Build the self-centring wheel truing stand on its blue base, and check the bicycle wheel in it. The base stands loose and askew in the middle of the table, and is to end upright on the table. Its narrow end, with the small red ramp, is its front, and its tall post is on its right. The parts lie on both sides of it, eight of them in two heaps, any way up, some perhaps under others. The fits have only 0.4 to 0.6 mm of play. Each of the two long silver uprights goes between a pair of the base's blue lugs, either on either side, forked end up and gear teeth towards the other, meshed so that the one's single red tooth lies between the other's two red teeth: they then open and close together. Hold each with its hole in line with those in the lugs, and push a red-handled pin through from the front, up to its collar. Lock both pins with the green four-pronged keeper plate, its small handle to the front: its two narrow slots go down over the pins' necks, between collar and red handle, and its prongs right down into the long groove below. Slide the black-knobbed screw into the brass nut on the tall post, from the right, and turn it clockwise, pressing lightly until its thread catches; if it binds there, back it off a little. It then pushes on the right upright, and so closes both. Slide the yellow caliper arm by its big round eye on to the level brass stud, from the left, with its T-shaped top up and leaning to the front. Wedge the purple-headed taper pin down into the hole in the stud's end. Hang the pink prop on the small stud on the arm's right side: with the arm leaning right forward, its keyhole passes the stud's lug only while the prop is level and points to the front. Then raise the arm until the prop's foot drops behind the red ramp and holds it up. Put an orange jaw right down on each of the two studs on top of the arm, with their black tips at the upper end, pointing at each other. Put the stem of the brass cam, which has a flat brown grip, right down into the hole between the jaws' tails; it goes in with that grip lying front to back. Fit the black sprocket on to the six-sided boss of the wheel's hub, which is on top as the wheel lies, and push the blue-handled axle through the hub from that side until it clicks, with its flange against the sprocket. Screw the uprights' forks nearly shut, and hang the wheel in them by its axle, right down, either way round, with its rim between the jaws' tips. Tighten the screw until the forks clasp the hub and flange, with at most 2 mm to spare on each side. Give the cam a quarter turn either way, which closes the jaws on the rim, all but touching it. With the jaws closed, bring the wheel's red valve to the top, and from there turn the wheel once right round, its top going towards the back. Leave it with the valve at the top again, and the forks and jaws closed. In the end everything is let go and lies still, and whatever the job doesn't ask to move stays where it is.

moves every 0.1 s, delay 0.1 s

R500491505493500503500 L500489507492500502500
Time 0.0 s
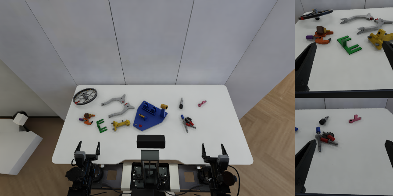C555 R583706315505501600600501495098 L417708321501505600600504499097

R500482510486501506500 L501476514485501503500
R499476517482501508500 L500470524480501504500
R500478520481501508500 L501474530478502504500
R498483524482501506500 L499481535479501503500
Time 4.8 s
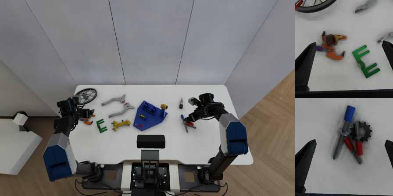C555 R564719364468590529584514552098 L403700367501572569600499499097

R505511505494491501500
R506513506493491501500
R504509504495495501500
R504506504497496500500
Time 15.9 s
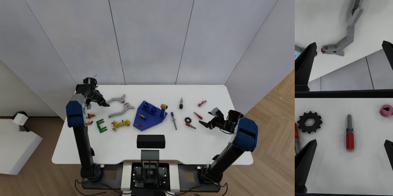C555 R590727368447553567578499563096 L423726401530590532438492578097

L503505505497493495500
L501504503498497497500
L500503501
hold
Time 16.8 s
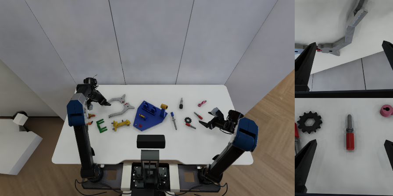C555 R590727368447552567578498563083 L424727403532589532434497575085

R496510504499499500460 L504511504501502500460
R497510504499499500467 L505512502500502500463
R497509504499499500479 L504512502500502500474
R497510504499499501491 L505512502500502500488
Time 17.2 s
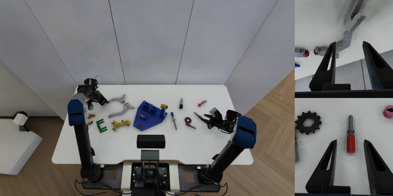C555 R588731369445552566576498565032 L424731404532589533434496575031

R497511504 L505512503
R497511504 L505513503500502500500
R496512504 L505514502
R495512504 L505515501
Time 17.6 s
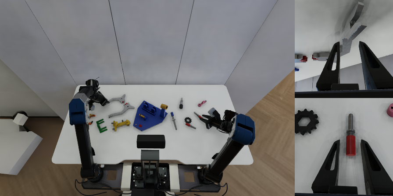C555 R587734371445552565576499565030 L425735406533588533435495576030

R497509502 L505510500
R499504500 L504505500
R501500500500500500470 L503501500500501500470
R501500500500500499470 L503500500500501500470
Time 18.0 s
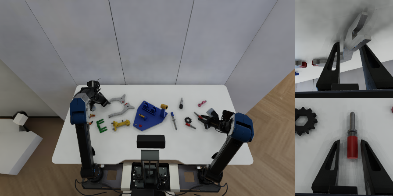C555 R586736372444552565576500565017 L425737406533589533436496576017

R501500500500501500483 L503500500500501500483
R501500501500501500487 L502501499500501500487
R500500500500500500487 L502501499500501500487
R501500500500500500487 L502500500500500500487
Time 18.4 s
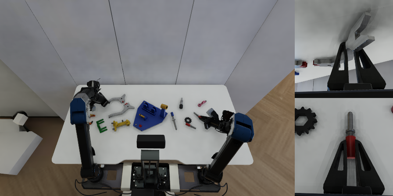C555 R586736372445552565576499565014 L425737406533588533436496577013

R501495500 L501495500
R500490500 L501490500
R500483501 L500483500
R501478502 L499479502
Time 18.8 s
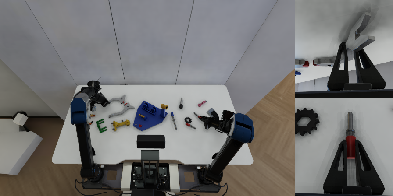C555 R586734371444553564576501565014 L426737405534589530436498577013

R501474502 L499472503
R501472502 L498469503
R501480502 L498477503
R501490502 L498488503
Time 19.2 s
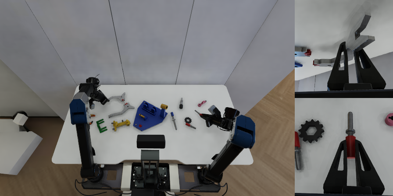C555 R586726372444552565576500565014 L426728405534589530436498577013

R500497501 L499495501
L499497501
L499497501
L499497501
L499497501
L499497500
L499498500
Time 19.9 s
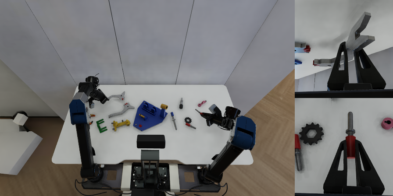C555 R586725372444552565576500565014 L426727406534589531436497577013

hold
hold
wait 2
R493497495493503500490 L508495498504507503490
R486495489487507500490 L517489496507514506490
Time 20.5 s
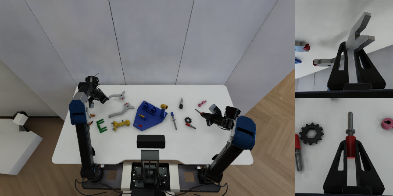C555 R586726371446555564578503563014 L426727406533589532438495578013

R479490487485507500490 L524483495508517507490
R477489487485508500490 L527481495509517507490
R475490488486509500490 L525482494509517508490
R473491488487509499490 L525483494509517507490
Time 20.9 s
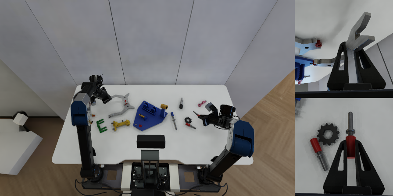C555 R580723367453567558585516551014 L434722404532588534456482588013

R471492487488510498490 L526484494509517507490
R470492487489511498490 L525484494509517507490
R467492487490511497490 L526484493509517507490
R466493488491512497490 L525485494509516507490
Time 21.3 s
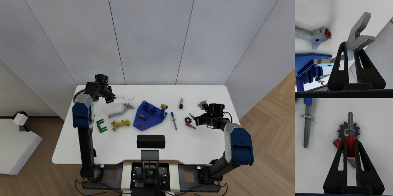C555 R569721361466579551594522527014 L444716402532587538483466593013

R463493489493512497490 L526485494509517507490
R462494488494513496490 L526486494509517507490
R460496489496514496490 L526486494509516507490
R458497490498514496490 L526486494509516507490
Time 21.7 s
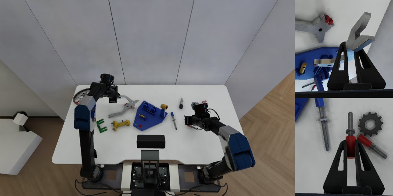C555 R556719358482585550598520502014 L452711400532585541508455589013

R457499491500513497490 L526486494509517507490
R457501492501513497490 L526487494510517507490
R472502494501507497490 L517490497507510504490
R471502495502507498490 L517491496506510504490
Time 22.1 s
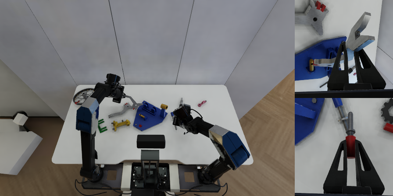C555 R542718355494585553597517484014 L461707398534583544529446579013

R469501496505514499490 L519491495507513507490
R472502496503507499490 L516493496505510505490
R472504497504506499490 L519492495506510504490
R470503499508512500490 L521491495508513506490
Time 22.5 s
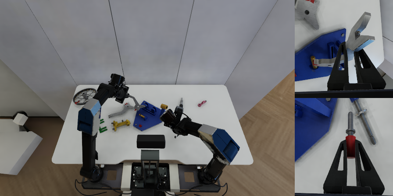C555 R534718355505581558593518468014 L466705397534582545543444570013

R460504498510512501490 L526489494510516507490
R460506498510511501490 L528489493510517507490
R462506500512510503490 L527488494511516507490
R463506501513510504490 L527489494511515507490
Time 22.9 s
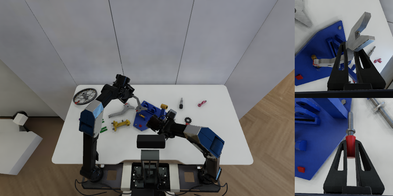C555 R520718355514571569584528454014 L475701394536580549563441551013

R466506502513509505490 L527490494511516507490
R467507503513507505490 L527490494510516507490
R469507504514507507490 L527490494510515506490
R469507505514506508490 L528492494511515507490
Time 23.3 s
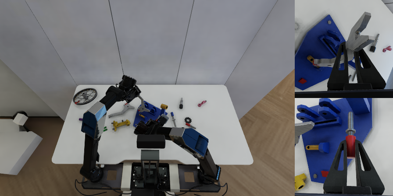C555 R508719357518557580575545451014 L485697392539576552577442527013

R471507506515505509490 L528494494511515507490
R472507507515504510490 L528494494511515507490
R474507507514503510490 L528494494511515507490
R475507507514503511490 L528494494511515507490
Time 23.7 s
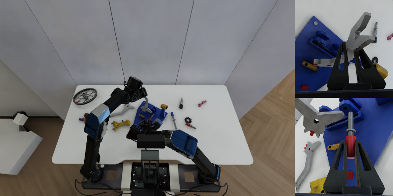C555 R498720360517542589564564458014 L494695390543572554585448501013

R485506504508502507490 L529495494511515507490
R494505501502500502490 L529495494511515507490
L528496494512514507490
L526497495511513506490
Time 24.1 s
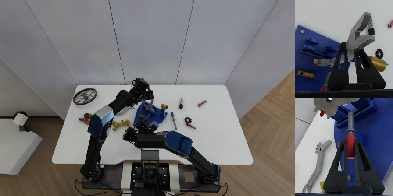C555 R494721361516537592559571461014 L504692388548568556588458476013

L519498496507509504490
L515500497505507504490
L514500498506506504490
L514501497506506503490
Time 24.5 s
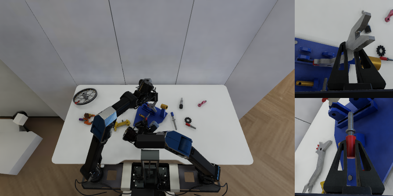C555 R494721361516536592559571462014 L510692387550565557586465464013

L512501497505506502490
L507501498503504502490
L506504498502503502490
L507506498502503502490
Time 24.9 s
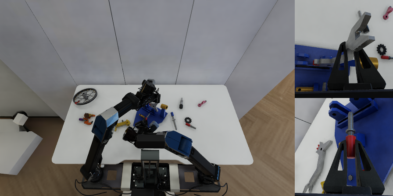C555 R494721361516536592559571462014 L513692386552563557585470457013

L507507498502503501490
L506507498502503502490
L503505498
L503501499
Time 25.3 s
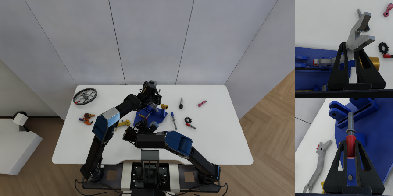C555 R494721361516536592559571462014 L515694385553563557584472453013

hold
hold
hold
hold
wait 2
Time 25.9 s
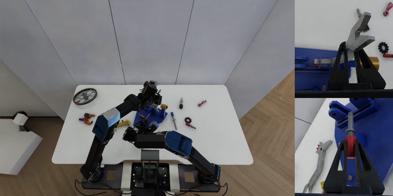C555 R494721361516536592559571462014 L515694385553563557584473452013

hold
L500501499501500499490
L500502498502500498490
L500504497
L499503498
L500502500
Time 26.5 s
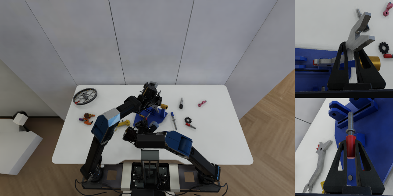C555 R494721361516536592559571462014 L516695385554561558583472452013

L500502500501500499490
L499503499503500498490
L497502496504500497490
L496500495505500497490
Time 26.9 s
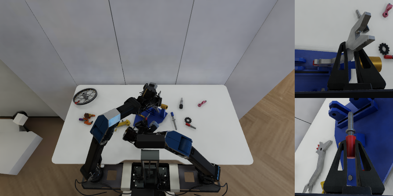C555 R494721361516536592559571462014 L515696384555558560582472451013

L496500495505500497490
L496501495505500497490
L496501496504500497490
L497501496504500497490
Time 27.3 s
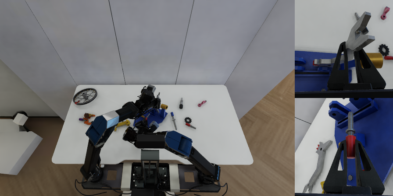C555 R494721361516536592559571462014 L514697383557553563581472449013

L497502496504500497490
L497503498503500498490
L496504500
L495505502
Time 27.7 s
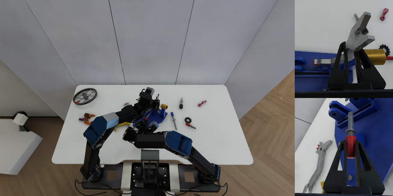C555 R494721361516536592559571462014 L514698382559549564581472448013

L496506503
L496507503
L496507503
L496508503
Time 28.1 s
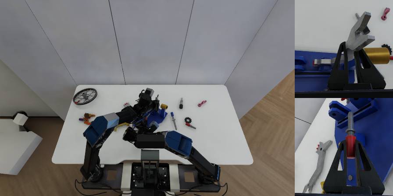C555 R494721361516536592559571462014 L513700382559548565581472448013

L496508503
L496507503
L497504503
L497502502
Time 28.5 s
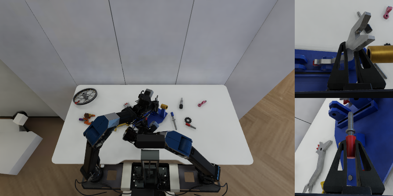C555 R494721361516536592559571462014 L512702383559549565581472448013

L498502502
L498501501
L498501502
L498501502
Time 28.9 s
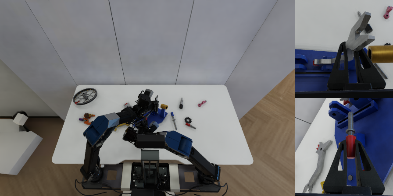C555 R494721361516536592559571462014 L512702383559548565581472448013

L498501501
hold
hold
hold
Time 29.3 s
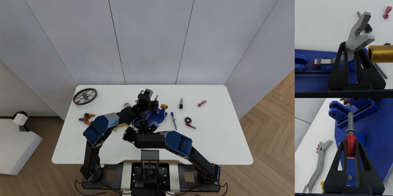C555 R494721361516536592559571462014 L512702383559548565580472448013

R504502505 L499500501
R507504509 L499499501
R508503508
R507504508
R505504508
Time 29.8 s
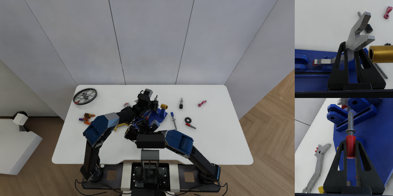C555 R496722364516536592560571462014 L512702383559548565580472448013

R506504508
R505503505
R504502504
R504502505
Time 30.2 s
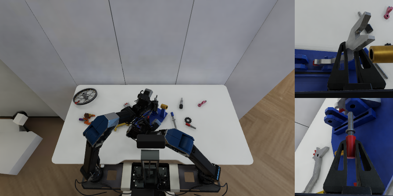C555 R497724366516536592560571462014 L512702383559548565581472448013

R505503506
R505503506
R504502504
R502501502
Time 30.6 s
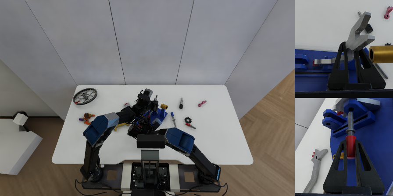C555 R499725368516536592559571462014 L512702383559549565581472448013

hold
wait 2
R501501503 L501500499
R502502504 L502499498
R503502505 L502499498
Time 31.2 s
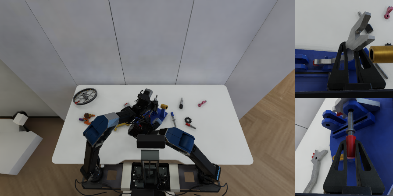C555 R499725369516536592559571462014 L512702383559549565581472448013

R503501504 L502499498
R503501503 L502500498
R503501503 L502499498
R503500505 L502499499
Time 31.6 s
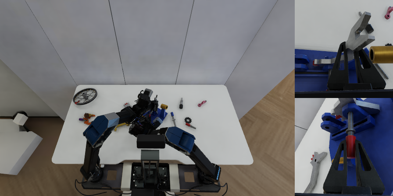C555 R500725370516536592559571462014 L512702383558549565581472448013

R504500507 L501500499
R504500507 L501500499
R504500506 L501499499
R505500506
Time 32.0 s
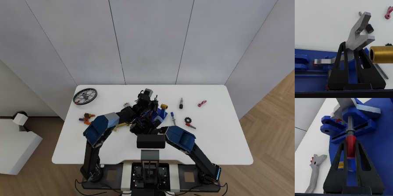C555 R501725371516536592560571462014 L512702383558549565581472448013

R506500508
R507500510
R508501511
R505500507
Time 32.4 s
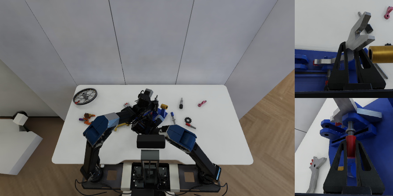C555 R502725374515536592559571462014 L512702383558549565581472448013

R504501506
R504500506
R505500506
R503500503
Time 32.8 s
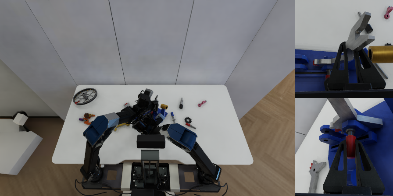C555 R504725376516536592560571462014 L512702383558549565581472448013

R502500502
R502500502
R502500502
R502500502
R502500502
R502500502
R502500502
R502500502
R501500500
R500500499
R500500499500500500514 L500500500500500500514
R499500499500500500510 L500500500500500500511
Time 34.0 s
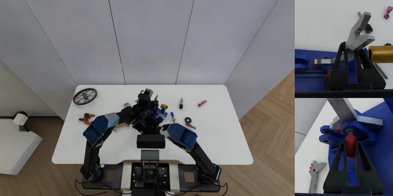C555 R504725376515536592559571462015 L512702383559549565581472448014

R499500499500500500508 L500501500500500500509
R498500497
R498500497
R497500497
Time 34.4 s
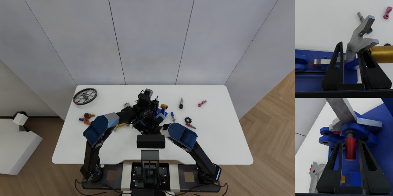C555 R504725376516536592559571462023 L512702383559548565581472448022

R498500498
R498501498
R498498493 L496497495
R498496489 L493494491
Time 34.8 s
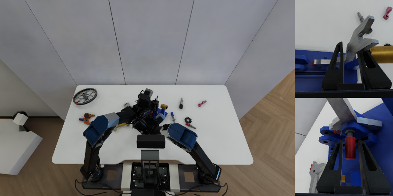C555 R504725376516536592559571462023 L512702383559549565581472448022

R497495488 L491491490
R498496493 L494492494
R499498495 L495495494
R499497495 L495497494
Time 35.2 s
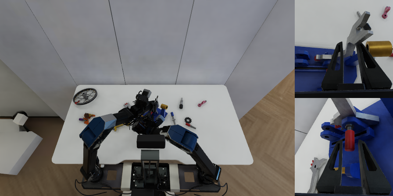C555 R503724372516536592559571462023 L509700380559548565580472448022

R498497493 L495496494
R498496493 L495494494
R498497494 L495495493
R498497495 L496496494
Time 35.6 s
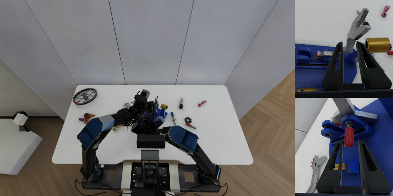C555 R503723370516536592559571462023 L507698378559548565581472448022

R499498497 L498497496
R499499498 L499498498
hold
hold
